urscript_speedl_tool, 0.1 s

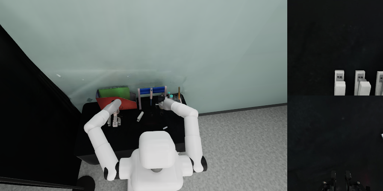R 167 1165 669, 7 100 0, -14 1 -99, 18. L -277 1171 622, -1 100 1, -100 -1 -9, 34. Camera 1247, -2 79 62, 100 2 0

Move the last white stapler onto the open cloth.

speedl(in_tool([0.000, 0.000, 0.000, 0.00, 0.00, 0.00]), a=5) # right
rq_move(188) # right
speedl(in_tool([0.000, -0.007, 0.014, 0.00, 0.00, 0.00]), a=5) # left
rq_move(131) # left
